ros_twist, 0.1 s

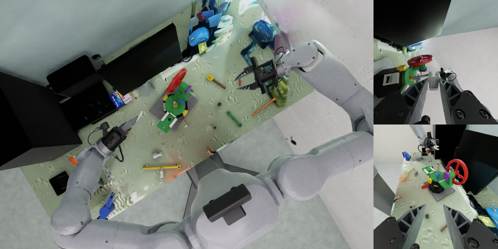R 318 -271 248, 18 80 -57, 98 -22 1, 31. L 397 142 228, 21 -98 5, -18 1 98, 20. Camera 247 5 1154, 4 -2 -100, -50 -87 0

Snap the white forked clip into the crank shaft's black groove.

right_twist: {linear: {x: 0.000, y: 0.000, z: 0.000}, angular: {x: 0.00, y: 0.00, z: 0.00}}
right_gripper: {position: 0.031}
left_twist: {linear: {x: 0.105, y: -0.136, z: -0.101}, angular: {x: 0.21, y: 0.28, z: -0.22}}
left_gripper: {position: 0.000}
